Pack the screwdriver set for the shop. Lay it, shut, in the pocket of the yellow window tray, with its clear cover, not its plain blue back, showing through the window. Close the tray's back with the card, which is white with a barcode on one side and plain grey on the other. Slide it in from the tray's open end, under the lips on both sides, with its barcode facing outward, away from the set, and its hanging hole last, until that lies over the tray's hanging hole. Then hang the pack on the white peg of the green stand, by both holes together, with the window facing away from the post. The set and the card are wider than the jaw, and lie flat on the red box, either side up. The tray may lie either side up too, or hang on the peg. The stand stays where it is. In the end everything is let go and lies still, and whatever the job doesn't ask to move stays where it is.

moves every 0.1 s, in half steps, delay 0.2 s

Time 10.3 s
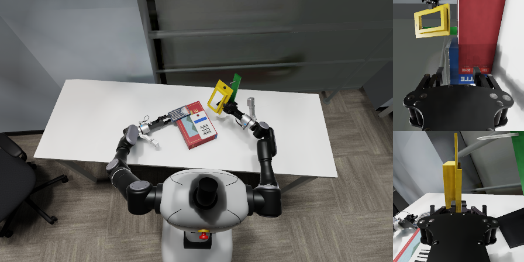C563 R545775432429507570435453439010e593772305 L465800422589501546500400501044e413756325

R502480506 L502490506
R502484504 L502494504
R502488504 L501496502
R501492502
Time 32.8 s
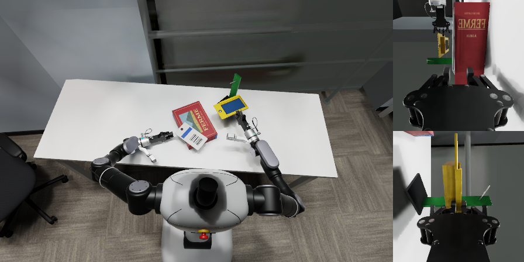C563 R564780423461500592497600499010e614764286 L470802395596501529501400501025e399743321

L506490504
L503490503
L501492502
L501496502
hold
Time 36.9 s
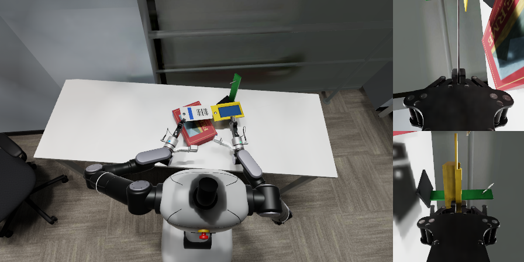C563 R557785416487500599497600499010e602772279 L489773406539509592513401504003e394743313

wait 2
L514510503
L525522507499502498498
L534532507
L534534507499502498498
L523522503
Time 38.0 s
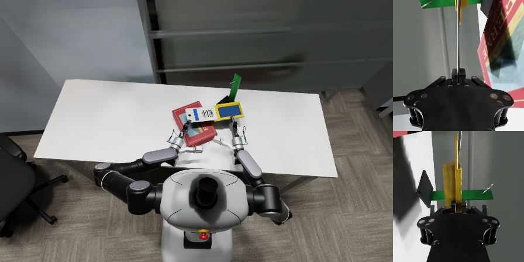C563 R556785416487500599497600499010e602772279 L497779407540508591511401504003e401749317

L516504506
L518504506
L508504503
L508504503
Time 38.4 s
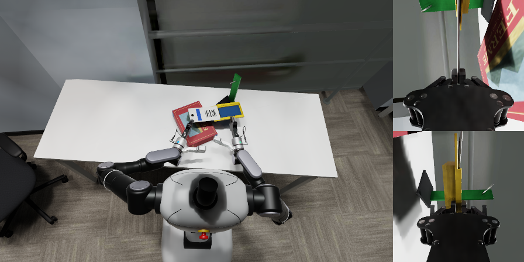C563 R556785416487501599497600499010e602772279 L501780408541507591510401504003e403751319

L510504504502500499498
L513504505
L512506503
L510504502
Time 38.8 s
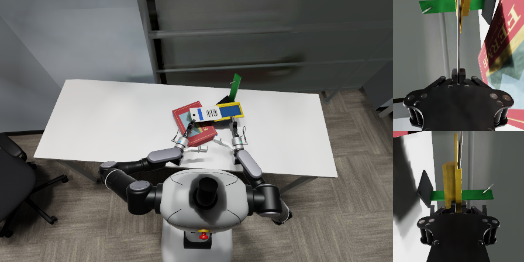C563 R556785416487500599497600499010e602772279 L503780408540507591509400503003e405753320

L503502501
hold
hold
hold
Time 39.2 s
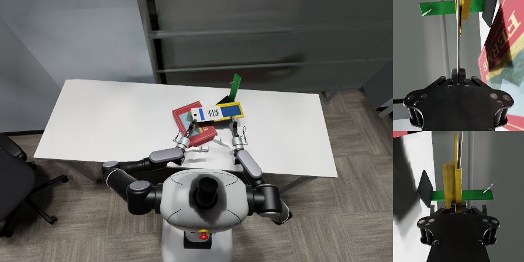C563 R556785416487500599497600499010e602772279 L505780409541506591509400503003e407754321

hold
L508506503500500496498
L519512503501500493498
L525512502501500491498
L525512502501500491498
L514508503502500495515
L507504501501500497515
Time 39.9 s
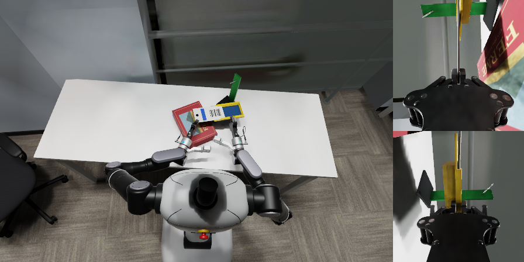C563 R556785416487500599497600499010e602772279 L508782409541504591505400502003e410756321

L503500501499500498512
hold
L492500501500516500500
L482500503500532500500
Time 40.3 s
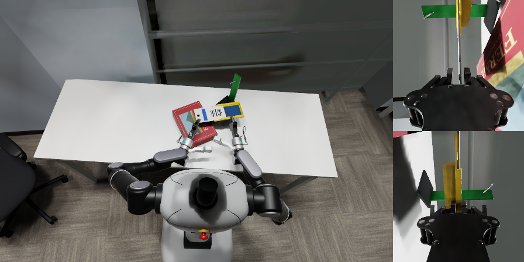C563 R556785416487500599497600499010e602772279 L509783409541503591503400501016e411757321

L463500511500534500500
L463500511500534500500
L463500511501534502500
L462500512501534502500
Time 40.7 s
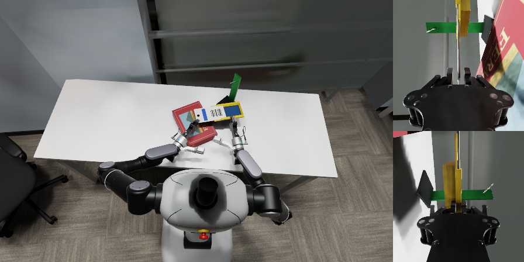C563 R556785416487500599497600499010e602772279 L508784409561503579502400502016e403751320

L473500518501534502483
L486500523501534502483
L496498526501534502492
L498498527500534500500
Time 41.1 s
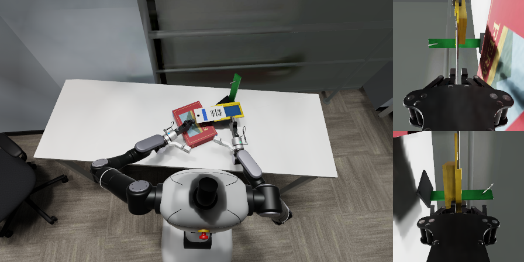C563 R556785416487500599497600499010e602772279 L503784410580503559502400502004e399744321

L498498527502534499500
L498498525502534499500
L506500525500532500500
L514500527501530502500
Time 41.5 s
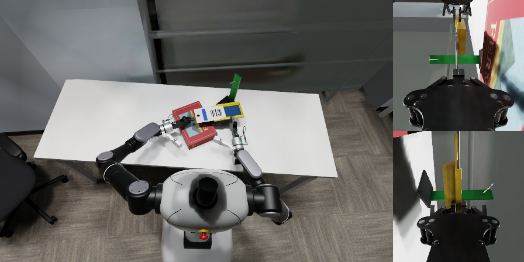C563 R556785416487500599497600499010e602772279 L503784413593503536502400502000e405743329

L534498523501516502500
L550496520
L559496512
L560496514
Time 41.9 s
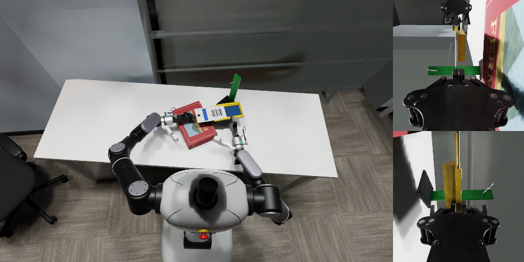C563 R556785416487500599497600499010e602772279 L507785417598504520504400502000e417743339

L560496514
L553496512
L543496510
L527496508
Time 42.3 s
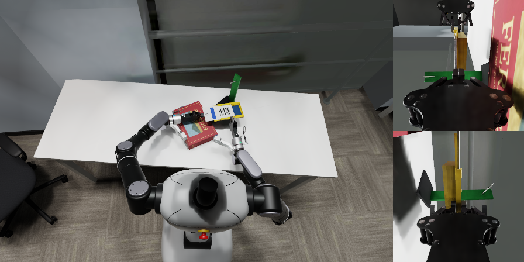C563 R556785416487500599497600499010e602772279 L519785419598504520504400502000e424745342

L522496506
L521496508
L522496506
L518496506e515510500
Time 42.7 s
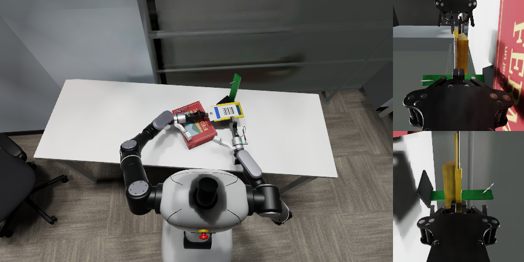C563 R556785416487500599497600499010e602772279 L525785420598504519504400502000e428745344

L513496505
L515498505
L516502502
L514500503
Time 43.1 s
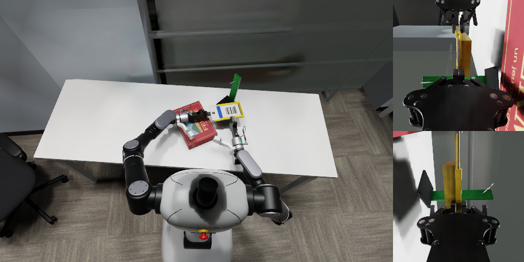C563 R556785416487500599497600499010e602772279 L528784422598504520503400501000e431746344

L507500501
hold
hold
hold
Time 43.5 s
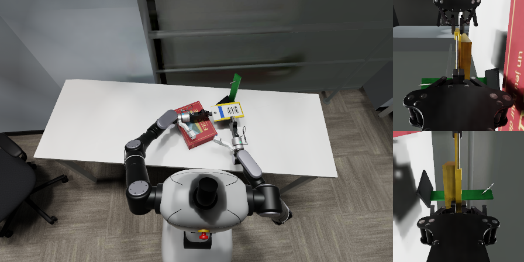C563 R556785416487500599497600499010e602772279 L530784422598504520503400502000e432747345

L481498497
L462498492
R494496507497492508491 L438494492
R491492515493486514491 L431490490
R497486519494488511491 L436488492
R498484520493488514491 L436484492
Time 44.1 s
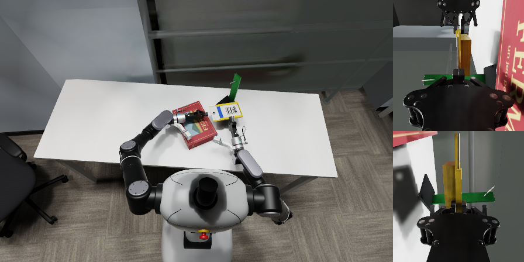C563 R555785416482502598493600497010e602772280 L522784420598504520503400502000e426746343

R493486520490486517491 L433480491
R498486520493486514491 L435482495
R497486523490484517491 L444484496
R495486528487480521491 L448484496
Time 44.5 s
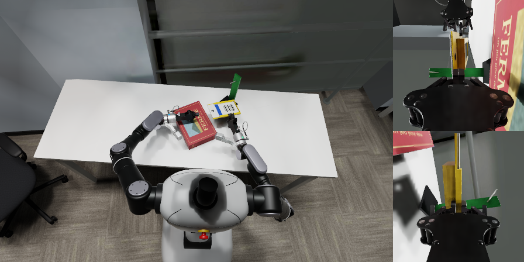C563 R552783420472505596482598489010e604771283 L509781418598504520503400502000e417743339

R494480531488478523491 L469490498
R495480530485480521491 L489494500
R496480532485480521491 L502496499
R495480530490480522491
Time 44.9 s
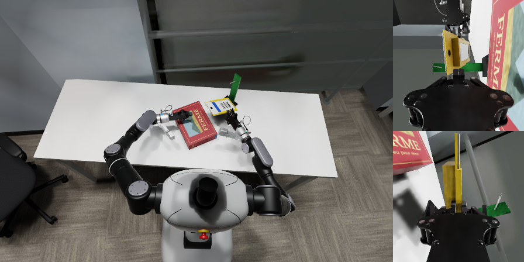C563 R549780424456509589470592475010e606769289 L501779418598504520504400502000e412741337

R500486522495488513491
R505494511472502542491
R503498503448508576491
R504500500442510588491
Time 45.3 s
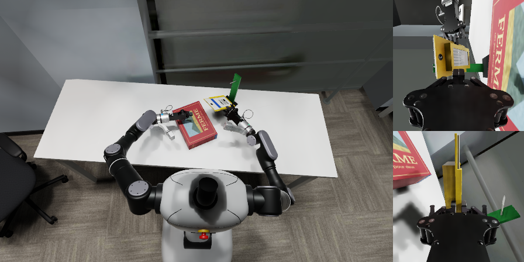C563 R548777429445509583458582462010e605769295 L501779418598504520503400502000e412741337

R504500500442512588491
R504500500442512588491
R502498499444510589491 Le499488507
R499492507462498559491 Le499488507
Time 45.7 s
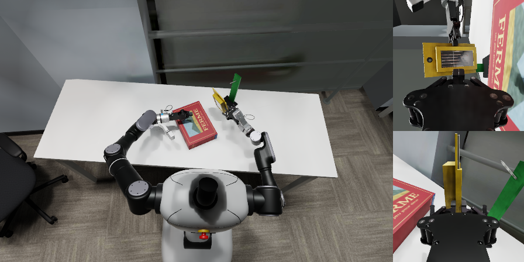C563 R548778429445510583419520444010e596773295 L501779418598504520503400502000e412741337

R497490512483488527491
R499484518492486517491
R500490511496492510491
R502492510497494508491
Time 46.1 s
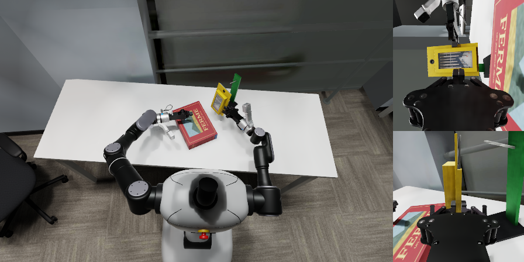C563 R547777430439509579422476442010e590775297 L501778418598503520503400501000e412740338

R497492508494490511491
R497488512493488514491
R497488514493488514491
R499490509497492508491
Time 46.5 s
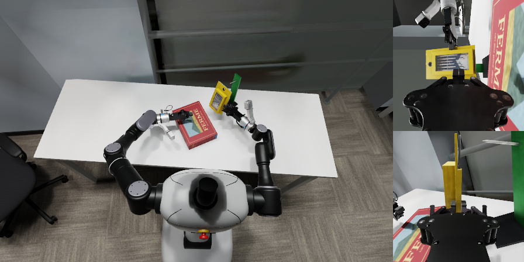C563 R546776432433508574428468439010e591774302 L501779418598504520503400502000e412740338

R502494504
hold
hold
R500496500
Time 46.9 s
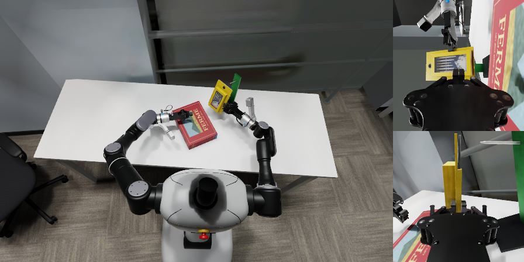C563 R546775433430507571432463437010e591773306 L501779418598504520503400502000e412740338

R500496500
hold
hold
hold
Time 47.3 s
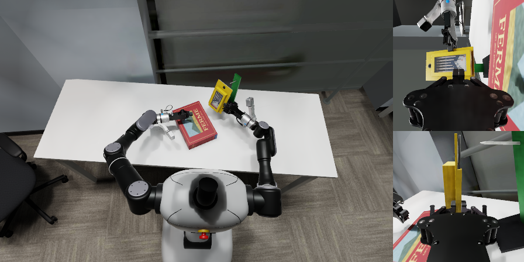C563 R546775433430506571432463436010e591772306 L501779418598504520503400502000e412740338

hold
R514498512
R528498525
R534500533498500501491
R530500531
R519500518
R514504513
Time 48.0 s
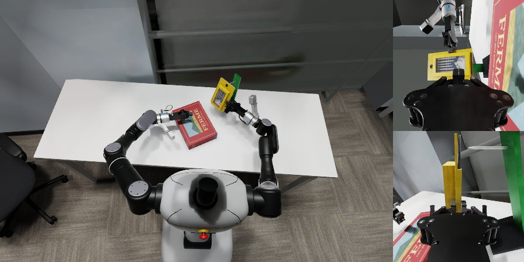C563 R550775438429506570433462436010e593770310 L501779418598504520503400502000e412740338

R514508512
R514510513
R508506509
R508504508
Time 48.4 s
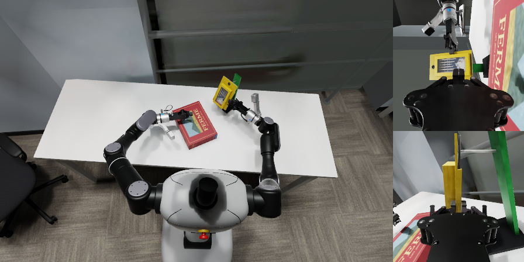C563 R554776441429506571433462436010e593768314 L501779418598504520503400502000e412740338

R508506508
R510508509
R511508511
R510504509
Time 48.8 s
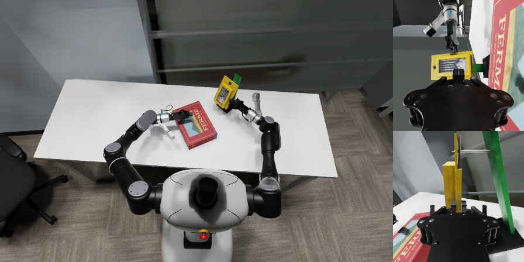C563 R555777442429506571433462436010e594767316 L501779418598504520503400502000e412740338

R504502505
hold
hold
hold
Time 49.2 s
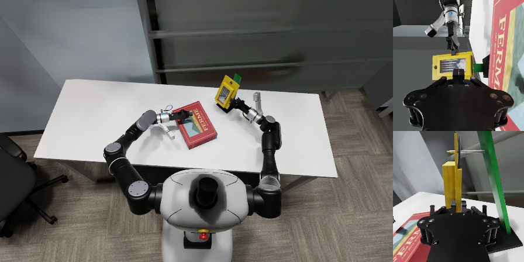C563 R557777444429506571433462436010e594766317 L501779418598504520503400502000e412740338

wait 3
R511506511507502495491
R522512521511504489491
R526516526512506486491
R529514527513506486491
R528514525513504486491
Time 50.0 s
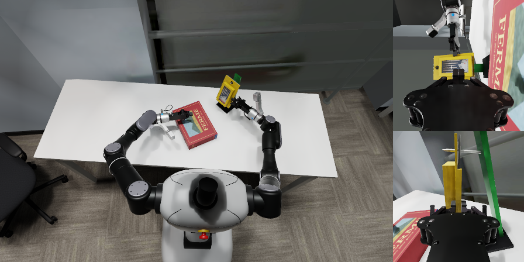C563 R559779446431506572430469436010e594764319 L501779418598504520503400502000e412740338

R526512526513504486491
R525510524512502486491
R522512521512502486491
R515506515507502491521
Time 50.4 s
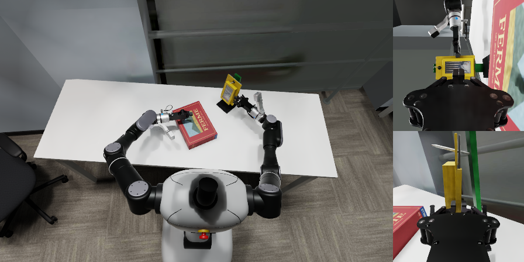C563 R565782452434506575426484435010e594761324 L501779418598504520503400502000e412740338

R507504506501502497521
R503502501499500498517
R502506499
R512506486 L500500500500500500514
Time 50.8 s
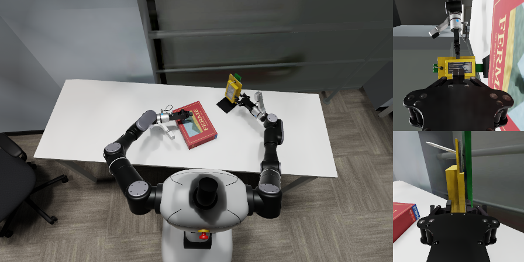C563 R567782454435505575424491435027e594758327 L501779418598504520503400502000e412740338

R522506475 L500500500500500500510
R532502463 L500500500500500500518e500490504
R536496457 L500500500500500500510e501488506
R524500470 L499502498500500500506
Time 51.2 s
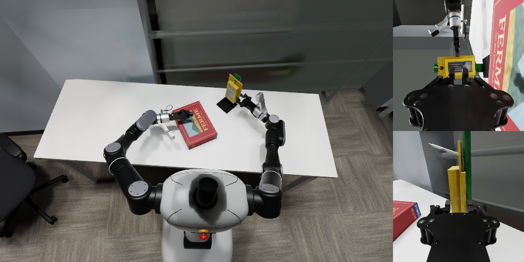C563 R570781451434506575425492435029e596760324 L501779418598503520503400502012e412740338

R520498476 L500500500500500500512
R520492474 L500500500500500500511
R524490475 L499500498500500500507
R518494477
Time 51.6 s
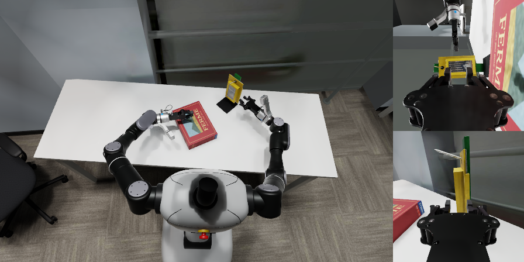C563 R574779445434506575425492435029e600762318 L501779418598503520503400502026e412738338

R513498484
R512502486 L501498502500500500510
R510502487 L500500500500500500510
R512500488 L500500500500500500507
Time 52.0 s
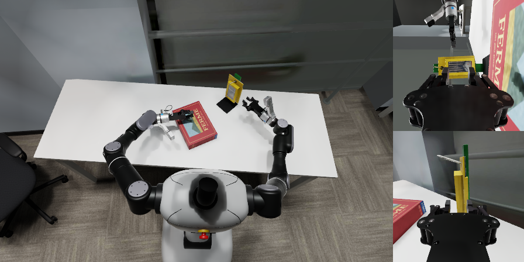C563 R577776442434506575425492435029e603763314 L501779418598504520503400502031e412738338

R512500488
R512500488
R509502490
R506504493
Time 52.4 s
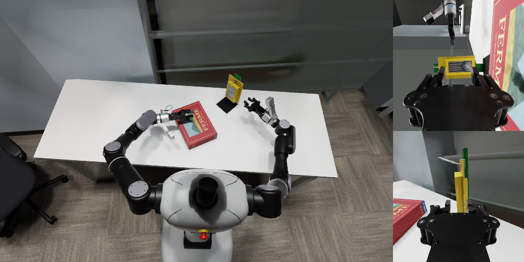C563 R579775440434506575425492435029e604763312 L501779418598504520503400502039e412738338

R503506497
R503508497
R501506497
R502504499
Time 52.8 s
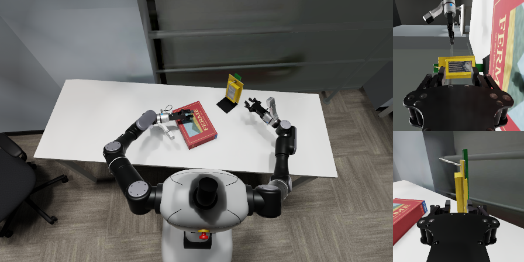C563 R580774439434506575425492435029e605763311 L501779418598504520503400502039e412738338

hold
hold
hold
hold
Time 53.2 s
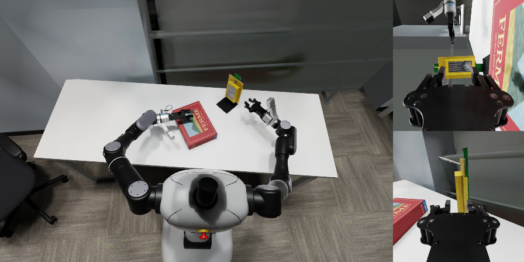C563 R580775439434506575425491435029e605763311 L501779418598504520503400502039e412738338

hold
hold
hold
hold
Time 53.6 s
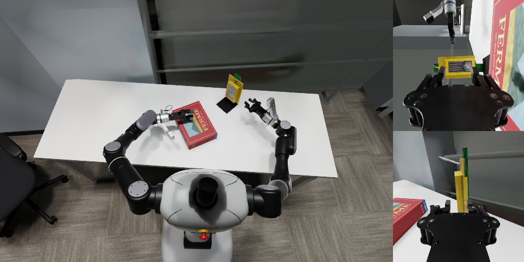C563 R580775439434506575425491435029e605763311 L501779418598504520503400502039e412738338

hold
hold
hold
hold
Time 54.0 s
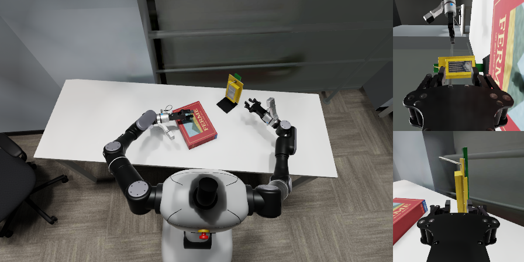C563 R580775439434506575425491435029e605763311 L501779418598504520503400502039e412738338

done
